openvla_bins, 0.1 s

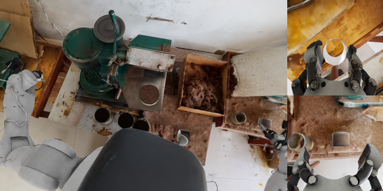R 684 169 851, 20 -57 79, 96 26 -6, 120. L -652 -122 962, -36 -24 90, 78 -61 15, 56. Camera 988, 0 -24 -97

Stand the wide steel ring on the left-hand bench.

129 128 130 128 128 128 255 127 128 129 128 128 128 86
